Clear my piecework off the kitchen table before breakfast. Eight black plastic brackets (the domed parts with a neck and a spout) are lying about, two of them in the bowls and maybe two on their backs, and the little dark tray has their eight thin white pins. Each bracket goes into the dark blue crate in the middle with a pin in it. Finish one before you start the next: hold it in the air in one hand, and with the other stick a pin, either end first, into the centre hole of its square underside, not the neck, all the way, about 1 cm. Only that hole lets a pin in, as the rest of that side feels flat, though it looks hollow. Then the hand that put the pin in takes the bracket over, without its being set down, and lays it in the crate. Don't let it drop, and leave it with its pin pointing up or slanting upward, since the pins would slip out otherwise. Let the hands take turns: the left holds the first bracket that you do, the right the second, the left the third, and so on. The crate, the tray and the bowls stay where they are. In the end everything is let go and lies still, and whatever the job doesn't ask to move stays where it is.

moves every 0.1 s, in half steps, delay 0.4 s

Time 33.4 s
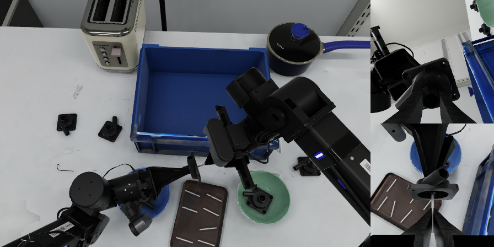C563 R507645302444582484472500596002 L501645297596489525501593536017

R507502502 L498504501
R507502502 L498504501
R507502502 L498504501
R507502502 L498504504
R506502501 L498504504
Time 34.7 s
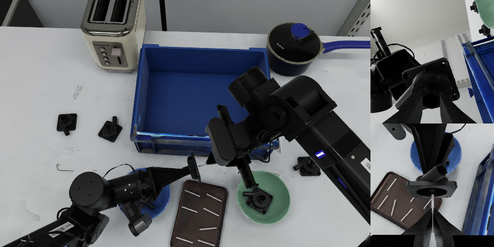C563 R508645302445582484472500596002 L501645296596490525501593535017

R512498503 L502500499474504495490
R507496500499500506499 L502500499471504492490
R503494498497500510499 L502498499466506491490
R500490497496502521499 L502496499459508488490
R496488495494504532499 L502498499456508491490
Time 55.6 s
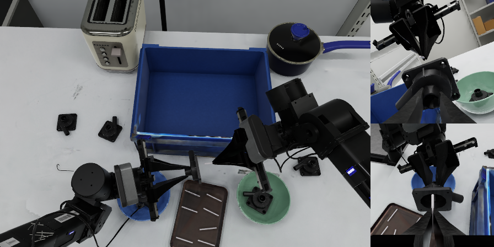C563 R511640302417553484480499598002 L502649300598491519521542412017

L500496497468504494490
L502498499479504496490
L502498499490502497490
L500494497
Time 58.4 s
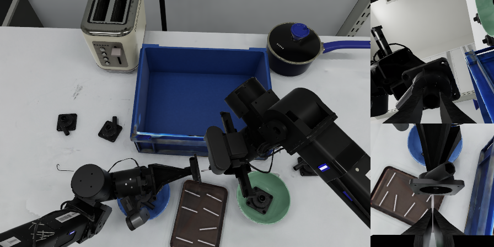C563 R510648300451586490480500598002 L502645296598489514505592538017

L501506502
L500504500
hold
hold
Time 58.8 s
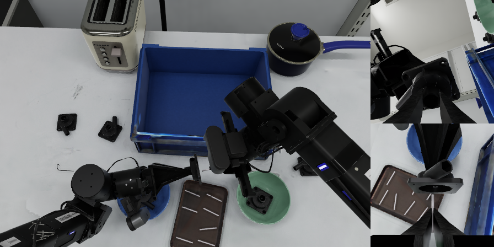C563 R510648301452587490480500598002 L502645296598489514505591540017

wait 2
R496496501
R491492504
R492494503
R496498501
hold
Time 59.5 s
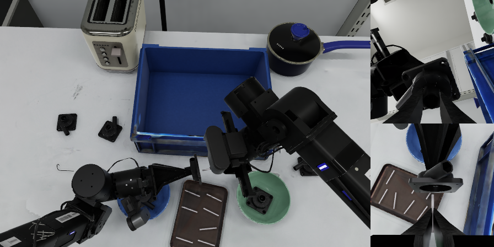C563 R510648301452587491480500598002 L502646296598489514504592539017

hold
hold
hold
hold
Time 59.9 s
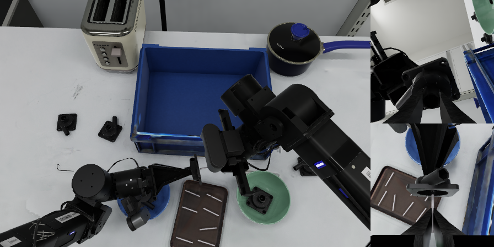C563 R509647301452587491480500598002 L502646296598489514504592539017

hold
R500502500
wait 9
R494500499
R490498497
R486500498
R483500498
R480500497
R479498496499498506499
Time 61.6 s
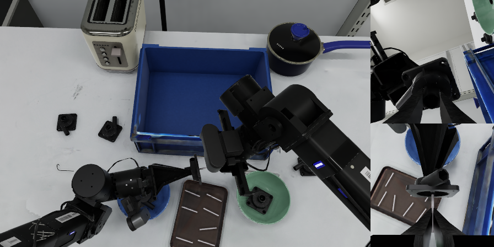C563 R508647301452587491481500598002 L502646296598489514504592539017

R485498496
R493498498
R494498499
R494498499
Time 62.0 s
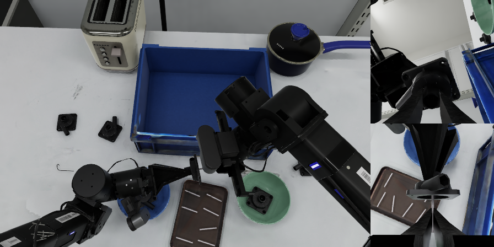C563 R507647301453588491481499598002 L502646296598490515504592539017

R496498498
R496498498
R496500498
R496500498
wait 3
R497500500498498501540
R497500500498498501540
R503500500500500500540
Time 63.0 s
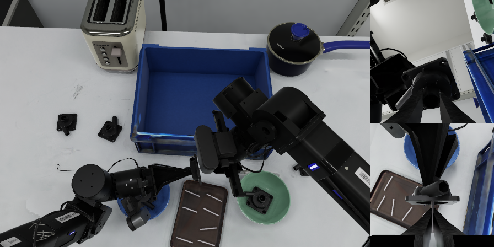C563 R506647301452587491481499598002 L502646296598489515504592539017

R507498502503500498521
R507500502503500498508
R505500504
R504500502
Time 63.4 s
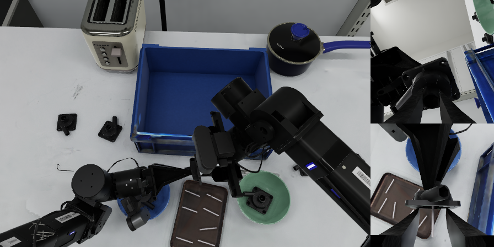C563 R505647300451587490480501598037 L502646296598489514505592540017

hold
hold
R503502500497500512521
R503504500493500528521
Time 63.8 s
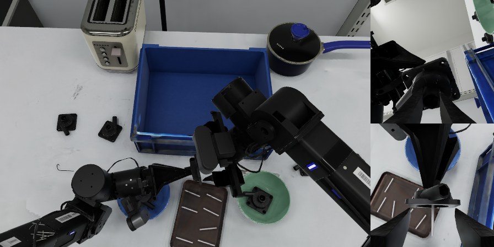C563 R505647301451587490480500598051 L502646296598489514505592540017

R496502501493500540512
R488500501494500542500
R482496499495498544500
R479496498495498544500
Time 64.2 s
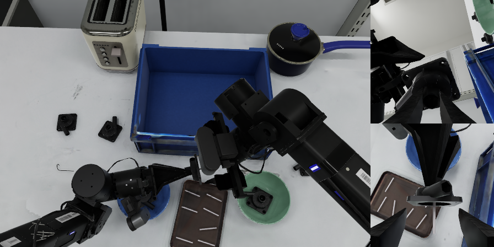C563 R506648300449585490480500598065 L502646296598489514504592539017

R479494498494498542500
R479492498492498543500
R482492499492500543500
R482490499492500543500
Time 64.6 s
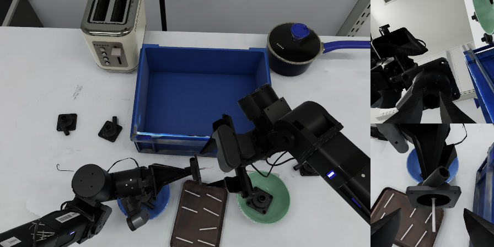C563 R506649301429570487482500598071 L502646296598489514504592539017

R483486500494500542500
R486486501494500542500
R488486501495500536500
R490488500496498528500
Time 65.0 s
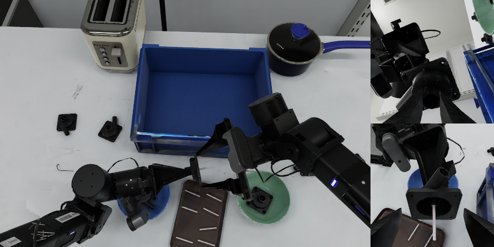C563 R504649300414549485482500598071 L502646296598489514504592539017

R493488500498498517460
R497492500499498508460
R499496498500500503460
R499496498500500503460
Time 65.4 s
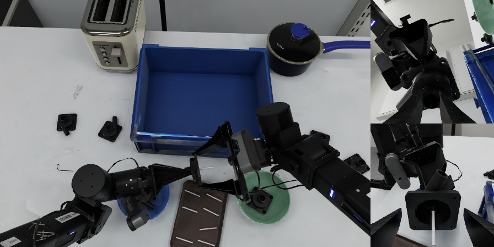C563 R503648300405528484483499599071 L502646296598489514504592539017

R499496498500500503460
R499496498501500502460
hold
hold
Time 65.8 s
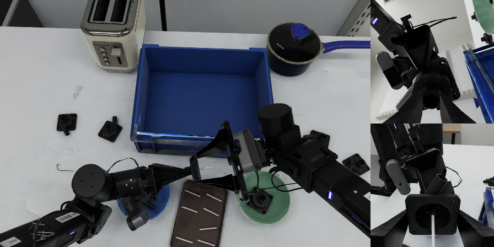C563 R502647300404523483483499598054 L502646296598489515504592539017

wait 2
L500500500500500500524
L500500500500500500524
L500500500500500500519
R501504502
R500504500
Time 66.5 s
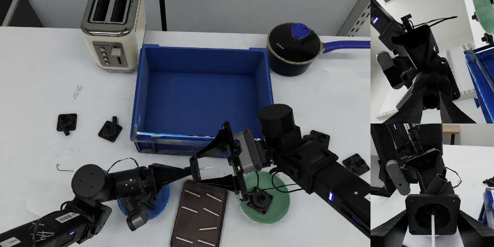C563 R502647300404523484483499599054 L502646296598489515504592539019

R500504500
hold
R515500504 L487502500
R529496506 L475502496
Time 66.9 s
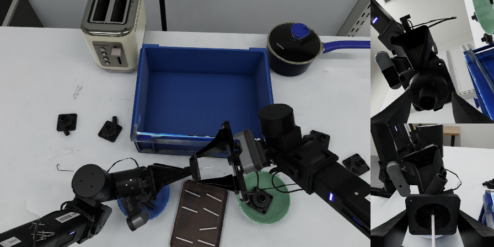C563 R502646300404522484483498598054 L502646296598489514504592539040

R530482517499504498490 L475500494496500501500
R525470524499506496490 L482498493491498502500
R512478546497516492490 L489502488479494506500
R505498566493524488490 L494504485469490508500
R500508563494524485490 L497508492470488507500
R494510565495524486490 L501512492469488508500
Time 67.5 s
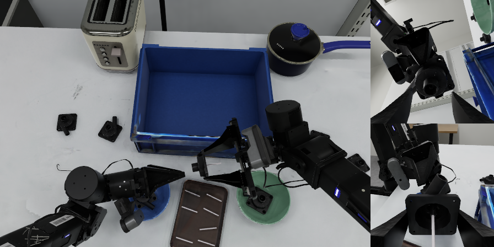C563 R507644303404524485485500599054 L499646295598490515504592539040

R488514571494526485490 L502508486469486508500
R490518570495526486490 L502506486472488509500
R488518571495528486490 L504510489472486509500
R486520575495528486490 L506510485469486508500
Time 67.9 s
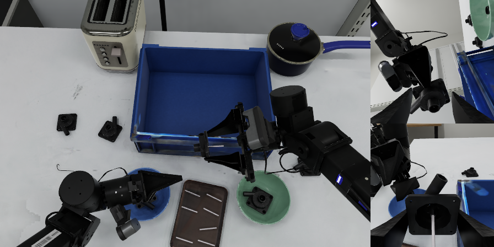C563 R507643313405530496497503600054 L498646293598496521499597526040

R487520570495526486490 L506508488472488509500
R489524568495526486490 L504512489472488509494
R487526572496528485490 L505518486470486507494
R489526568495526486490 L505516486474486505500
